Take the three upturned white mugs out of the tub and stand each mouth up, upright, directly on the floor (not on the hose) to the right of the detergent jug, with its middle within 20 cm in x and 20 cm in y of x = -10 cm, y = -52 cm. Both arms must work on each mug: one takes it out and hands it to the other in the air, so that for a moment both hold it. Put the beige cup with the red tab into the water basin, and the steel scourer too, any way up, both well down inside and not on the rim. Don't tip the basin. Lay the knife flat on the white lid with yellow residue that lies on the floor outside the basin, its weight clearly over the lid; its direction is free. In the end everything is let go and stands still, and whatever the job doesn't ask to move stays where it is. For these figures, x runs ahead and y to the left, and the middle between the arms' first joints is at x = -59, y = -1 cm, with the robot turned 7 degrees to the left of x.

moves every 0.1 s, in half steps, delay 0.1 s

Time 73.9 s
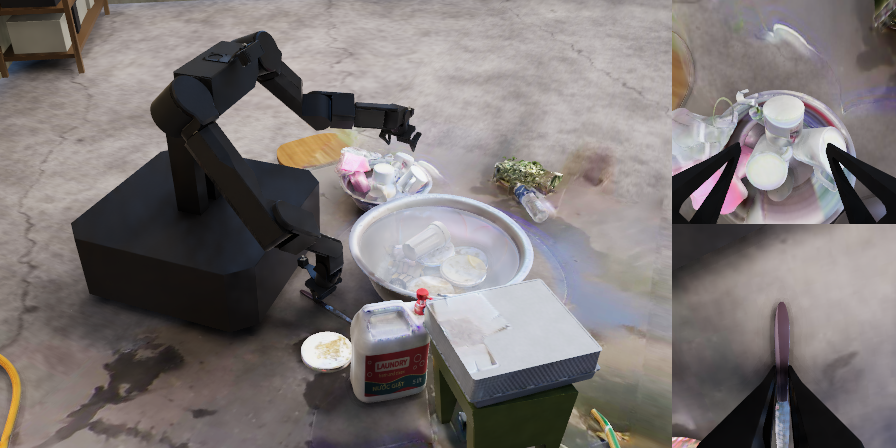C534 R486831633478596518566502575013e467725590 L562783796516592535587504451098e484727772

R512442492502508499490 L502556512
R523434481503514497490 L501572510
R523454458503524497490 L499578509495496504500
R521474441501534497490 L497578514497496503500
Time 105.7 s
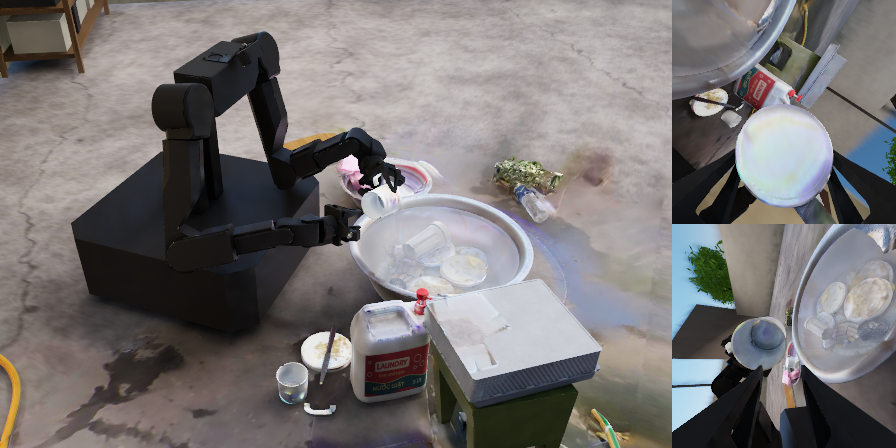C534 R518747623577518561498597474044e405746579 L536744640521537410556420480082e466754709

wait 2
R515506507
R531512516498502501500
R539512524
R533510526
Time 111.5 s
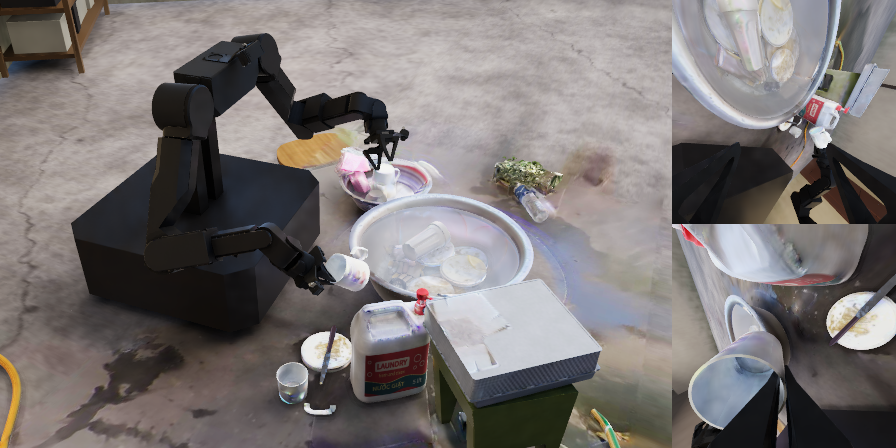C534 R499770580568570520432571481005e393740571 L539749700516573433534432435098e473734771

R453506447496512512496 L494540579521504499500
R453506445496512512496e471490496 L497536582521504499500
R451510445495512515496e473490497 L497536582521504499500e480452556
R456510443495514515496 L498534584520502497500e479450554
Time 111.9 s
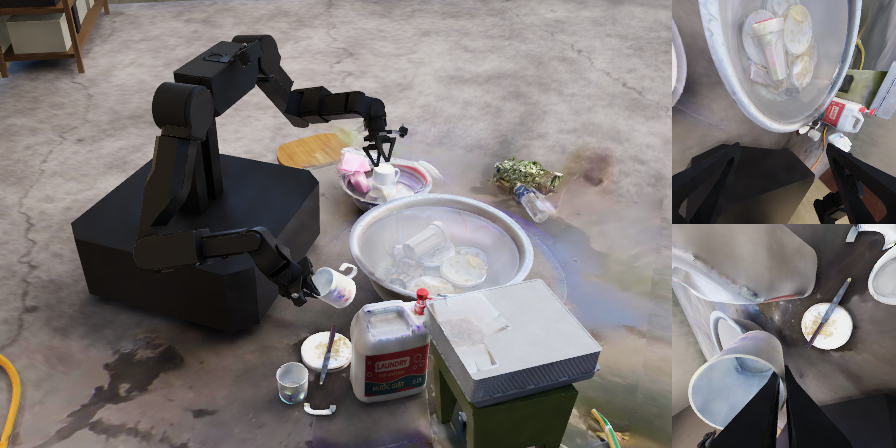C534 R489773570561578513423562486005e388738569 L538755713516580443527441424098e469727781

R457512439493514515496 L495534587522504496500
R455516433493516517496 L490538580521504499500
R456524431494516519496 L495536580521502499500
R459526428495518521496 L499530585520502497500
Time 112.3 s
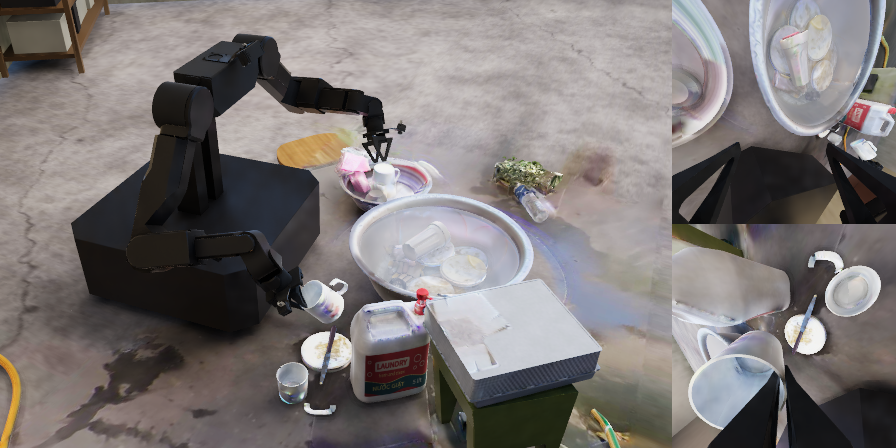C534 R482776561553584506416554491005e385735567 L537760727516587453521450416098e466718790

R462528424493518522496 L499528585520502495500
R468524422492518520496 L498530588522502496500
R475522420492518520496 L497530586522502496500
R479522418492518520496 L499528587522502496500
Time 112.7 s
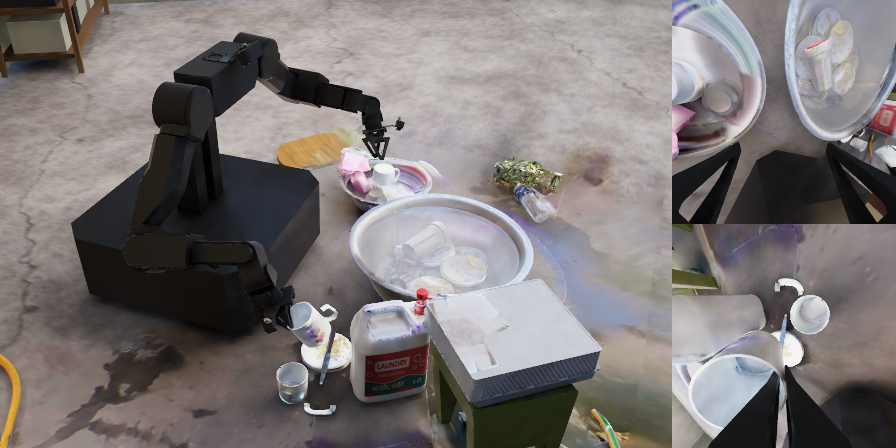C534 R473782549540591498409540500005e385732564 L537764741519591464515461409098e462712795

R481526422493518522496 L497526586522502496500
R481528422493518522496 L499526587522504496500
R484526421493518522496 L499524587522504496500
R482526419493518522496 L498526590524502496500
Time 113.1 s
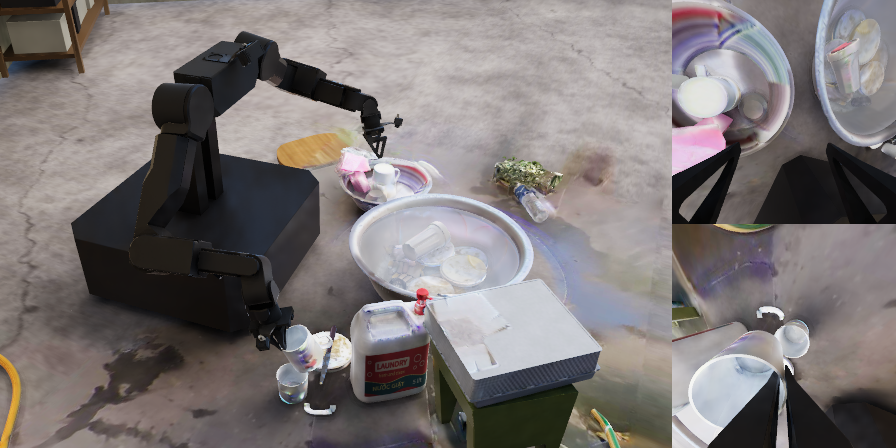C534 R469788536527596491404527510005e391730560 L537769755521595476508473404098e459705799

R484528419493518522496 L498524588524504496500
R482530419494520524496 L497524586522504496500
R480528420495520523496 L499526587521502494500e488486508
R481528422495520523496 L501532587522502496500e489492506
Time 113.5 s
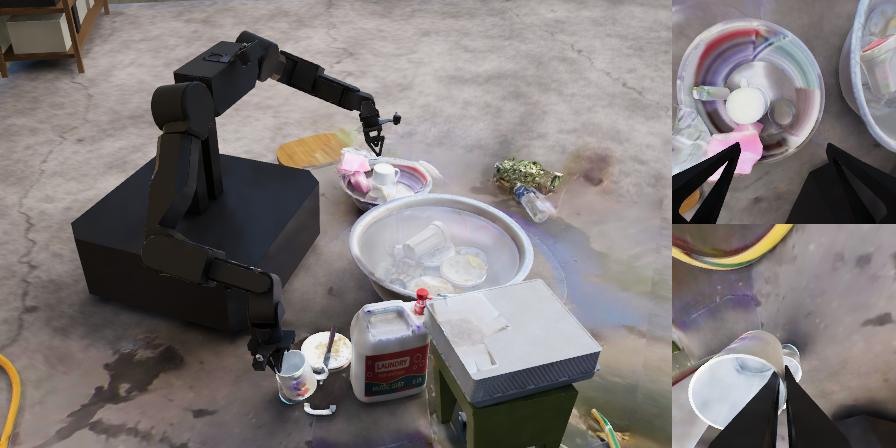C534 R467794523511598486403514520005e400727556 L538772770526596489502488401098e458700802

R478536427495518523496e566492493 L502546571516500498500
R481544435495518521496e573496502 L505558562515500499500
R492562471502516512496 L503560537509498501500
R495564493505510507496 L510544516
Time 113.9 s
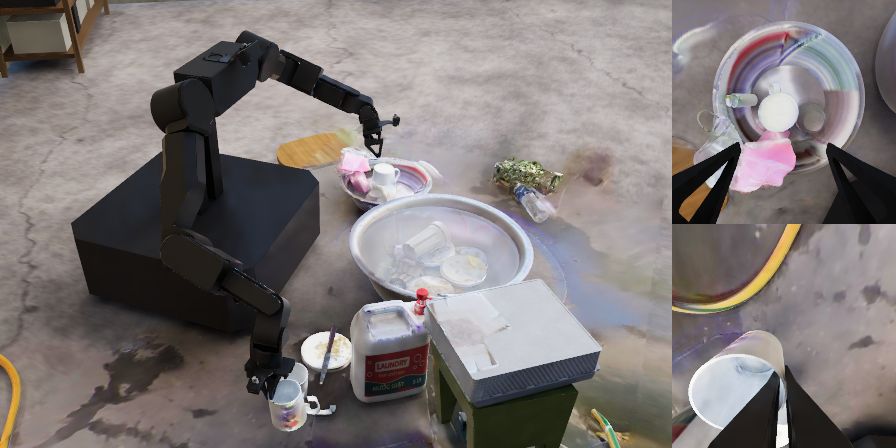C534 R463800508497598480404503529005e411725555 L539780783528596500499500400098e458700802

R491552499504506505496 L506538498
R493540498501504504496 L501528497
R501528497 L500516500
R507522502 L499508498
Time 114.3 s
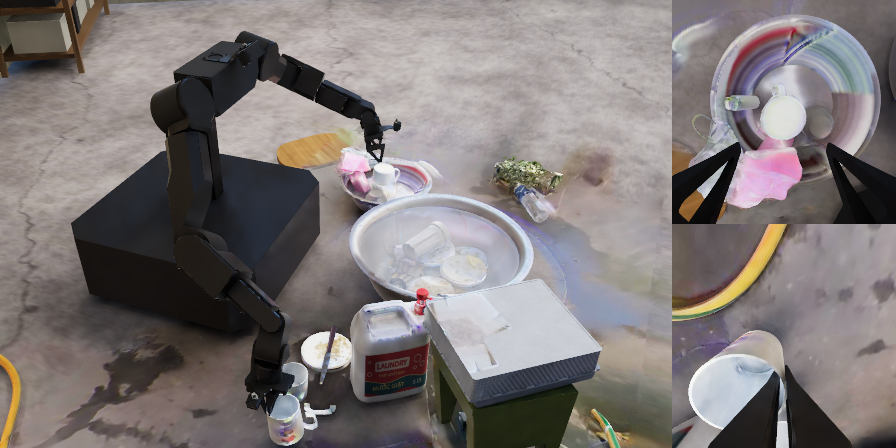C534 R462810507493598481405500531005e417726556 L541785784528596501500501400098e460703800

R507518502 L499508498
R506514500 L499508498
R506510498 L499508498
R506510500 L499506496
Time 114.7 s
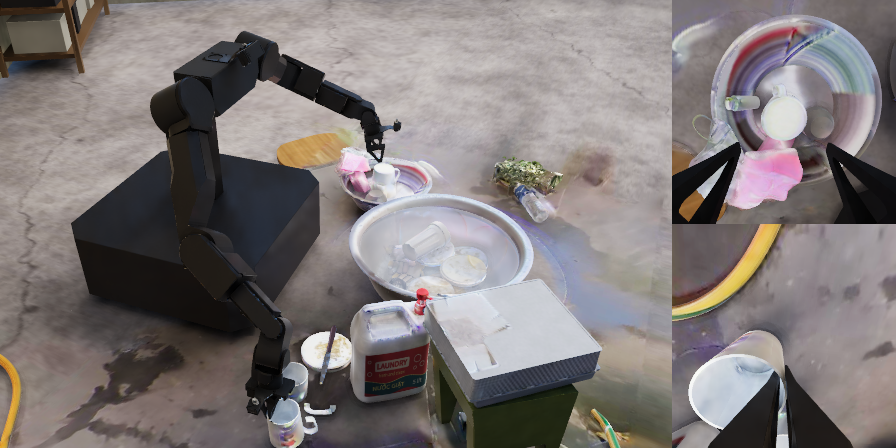C534 R462814508493598481405499531005e420727557 L541785784528596501500501400098e460703800

R507512502
R507510502
R509504501
R508500499
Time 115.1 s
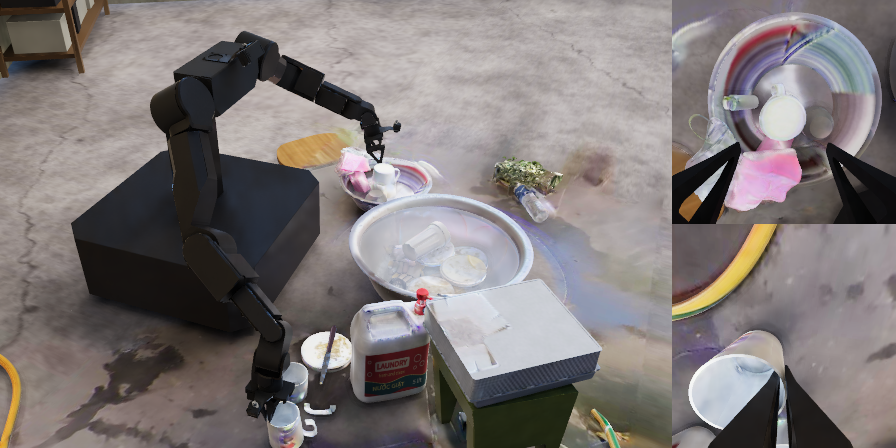C534 R462816508493598482405499532005e422727558 L540786783528596500500500400098e460704800

R509500501
R507500502
R507500502
R507500502
R507500502
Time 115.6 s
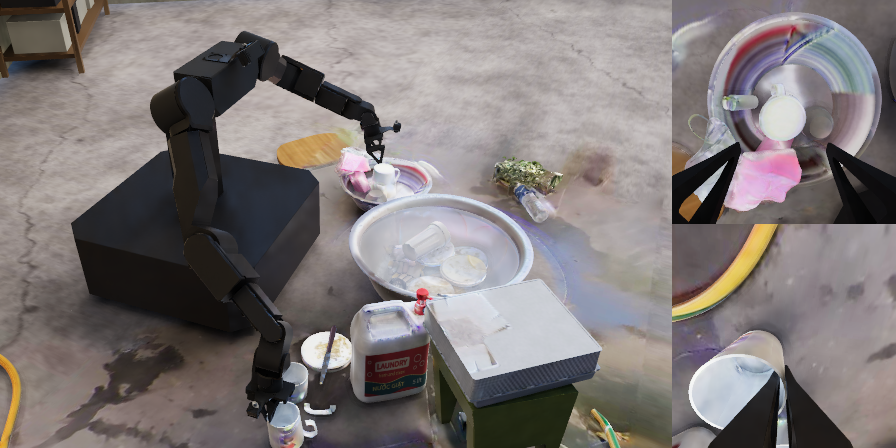C534 R462816507493598482405499532005e423726558 L540786783528596500500500400098e460704800

R507500502
R507500502
R507500502
R507500502
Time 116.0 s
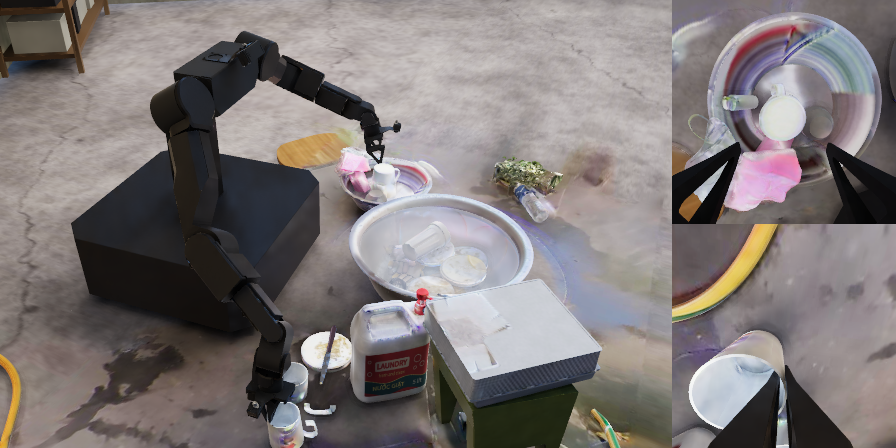C534 R462816507492598482405499532005e423726558 L540786783528596500500500400098e460704800

R505500502
R505500502502500499540 L504516501
R505500502502500499540 L507530502
R503500501500500500532 L510554503
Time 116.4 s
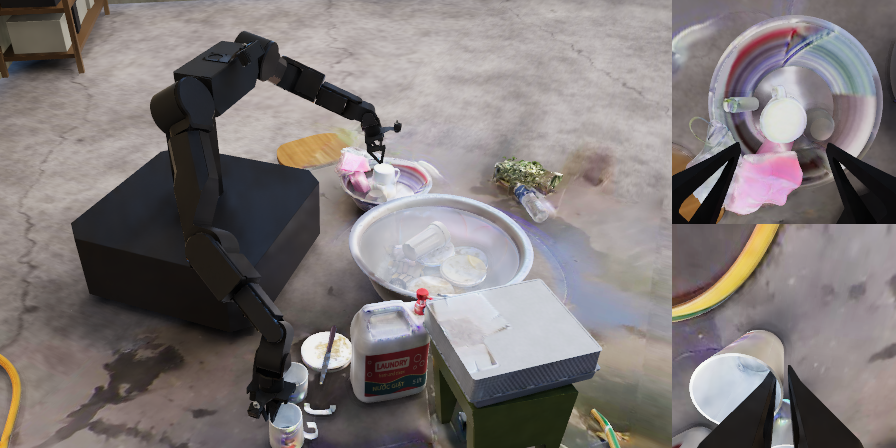C534 R463816507493598482405499532023e424726558 L542787783529596501500500400098e460705799

R497500499500500500511 L506564504
L504546505
L502536506
R497498499 L509530507
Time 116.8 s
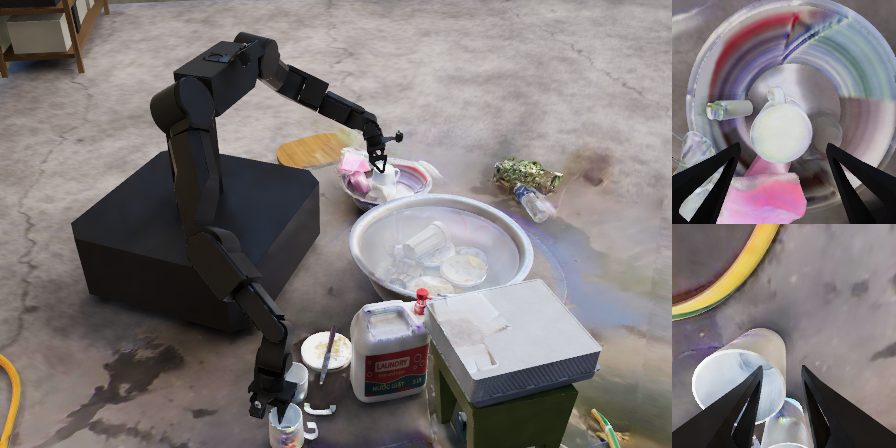C534 R463816508493598482405499532044e424726558 L543796783529596500500500400098e463711795

R497498499 L508534504
R499498496 L501534502
L497522503
L501514502
